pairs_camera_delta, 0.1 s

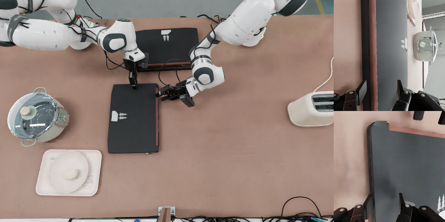R -182 -147 1136, 5 78 62, 1 62 -78, 48. L -38 -75 1089, -88 30 38, -46 -31 -83, 57. Camera 1052, -2 -34 -94

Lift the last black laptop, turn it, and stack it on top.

R: position x=-1 y=+16 z=-9 rotation rx=-7.0 ry=-0.6 rz=+1.1 grip=-8 | L: position x=+2 y=+6 z=+2 rotation rx=+1.1 ry=+0.0 rz=-0.9 grip=-1
